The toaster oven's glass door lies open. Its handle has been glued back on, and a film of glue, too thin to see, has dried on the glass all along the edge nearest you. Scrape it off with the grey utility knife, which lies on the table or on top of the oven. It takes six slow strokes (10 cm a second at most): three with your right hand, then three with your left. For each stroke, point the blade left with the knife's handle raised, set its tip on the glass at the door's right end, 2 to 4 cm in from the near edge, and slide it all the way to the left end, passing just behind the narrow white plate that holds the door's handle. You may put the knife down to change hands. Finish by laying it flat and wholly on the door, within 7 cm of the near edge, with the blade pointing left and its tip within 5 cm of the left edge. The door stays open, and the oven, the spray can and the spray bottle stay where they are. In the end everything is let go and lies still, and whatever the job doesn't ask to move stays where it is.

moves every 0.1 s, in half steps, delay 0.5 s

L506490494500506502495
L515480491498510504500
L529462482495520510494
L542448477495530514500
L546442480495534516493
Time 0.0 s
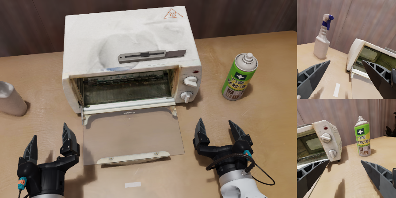C559 R544670333490517598596527505087e554642192 L438655320485511598591462518088e462640178

L547444486495534516495
L546448496495534518493
L548452504495536518500
L547452516495536516493
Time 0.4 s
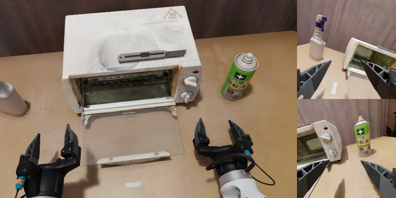C559 R544670333490517598596527505087e554642192 L444649317498514599595468506081e457639176

L546456522495534516500
L547460534497534516494
L549464540497536516500
L548472550497534516493
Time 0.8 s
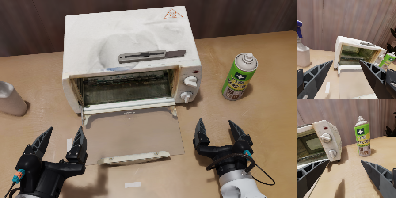C559 R544670333490517598596527505087e554642192 L454640315522521595596478483072e445638177

L548474556497534516495
L529484536497520510500
L525486540497518510500
L538494549495526512500
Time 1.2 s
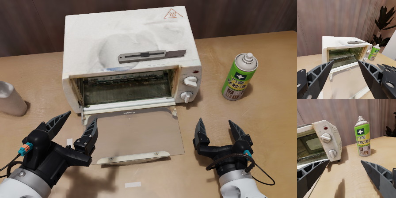C559 R544670333490517598596527505087e554642192 L464633321542529586591487460065e432639190

L528486546497522510500e461464583
L528488546497522512500e465456584
L536492553495526514500
L526488546497520510500
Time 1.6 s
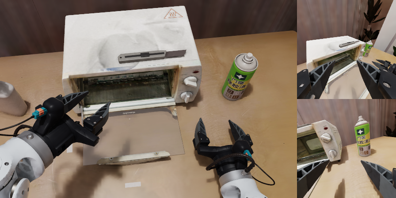C559 R544670333490517598596527505087e554642192 L472631329554536576583492444060e423635208

L528486548497520510500
L536492553495526514500
L528486546499522512500
L528486546499522510500
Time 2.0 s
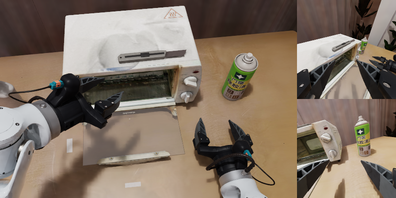C559 R544670333490517598596527505087e554642192 L479630338564543563572496430060e417628225

L536492551495524512500
L530488547497520510500
L525488540497518508500
L519494534495514508500
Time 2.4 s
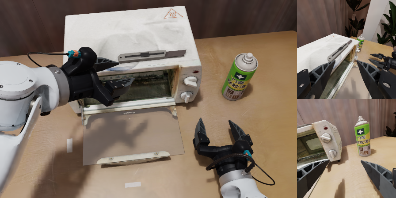C559 R544670333490517598596527505087e554642192 L485628347570549552560499420060e418618242

L520490530497512508500
L516492525500512506500
L512494521500510506500
L509496515498506504500
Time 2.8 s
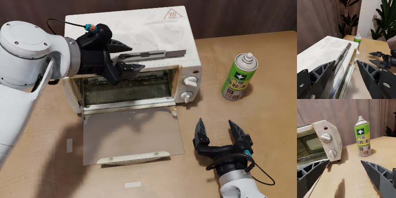C559 R544670333490517598596527505087e554642192 L491628355574555539547500412060e423608255

L507496513500504502500
L507496513500506502500
L509496511498506504500
L509494513498506504500
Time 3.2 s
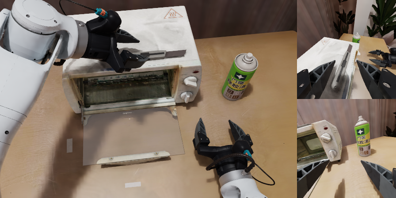C559 R544670333490517598596527505087e554642192 L495627360574559532539500408060e429600263

L507496511
L502498506
hold
hold
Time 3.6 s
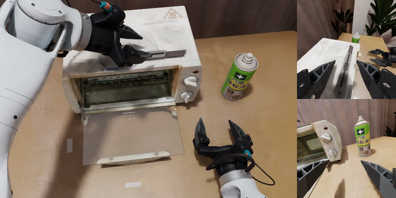C559 R544670333490517598596527505087e554642192 L497626362574561528536500407060e434595267

hold
L500502498502502500493
L500506498502502500493
L502518496500504500492
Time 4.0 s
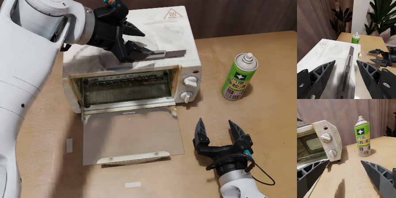C559 R544670333490517598596527505087e554642192 L497626363574561527534499406060e437592269

L502530494498504500495
L504536494498504500494
L504536494
L502528496
L500520498
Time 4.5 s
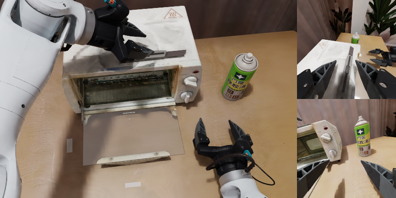C559 R544670333490517598596527505087e554642192 L498627363575561526532501405052e437592269

L500510500500500500460
L500506498500500502460
L502504498500500502467
L502504500500500500476
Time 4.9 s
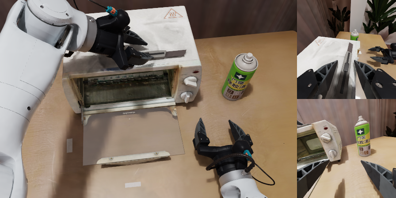C559 R544670333490517598596527505087e554642192 L498633362575561524530500405047e439593269

L500504500500500500476
L498504500498498500476
L498496500
L500488500
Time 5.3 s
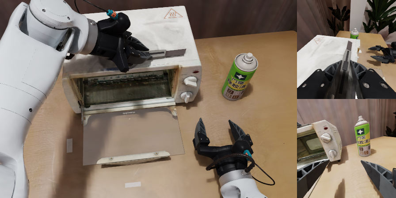C559 R544670333490517598596527505087e554642192 L498634362575562524530500405024e439594269

L500474500
L500462500
L500470502
L502484502
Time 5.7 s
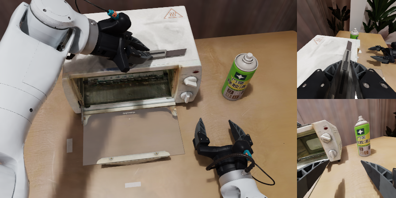C559 R544670333490517598596527505087e554642192 L498634362575562524531500405024e439593269

L502492500
L502492500
L500494500
L500494500
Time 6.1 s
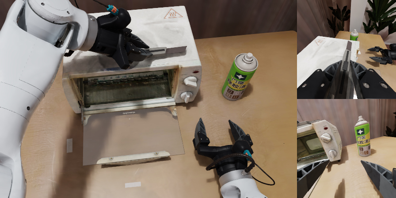C559 R544670333490517598596527505087e554642192 L498630362575562524531499405024e438593269

L500494500
L500496500
L500498500
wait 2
L500500504500490500490
L498500506500480500490
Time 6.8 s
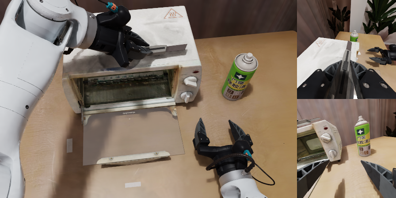C559 R544670333490517598596527505087e554642192 L498629362575562524531500405024e437593269

L496504504502470500490
L496508506500464500490
L498508502500462498490
L500506504500462498490
L498506502500462498490
L500504504500462498490
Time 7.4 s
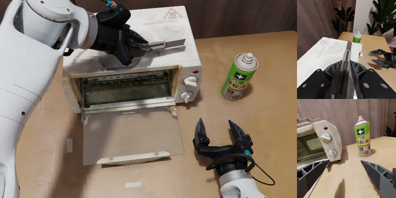C559 R544670333490517598596527505087e554642192 L497628364570562535544500410024e435598266

L504504502500464498490
L502504504500462498490
L500506504500462498490
L494510504500462504490
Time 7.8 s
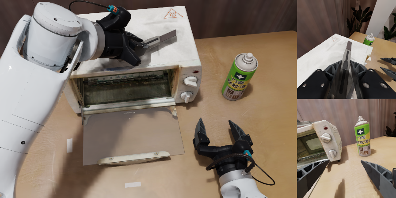C559 R544670333490517598596527505087e554642192 L495629366557562554569501427024e433608260

L494506506500460504490
L500502504500462502490
L504506502498462500490
L502506502498462498490
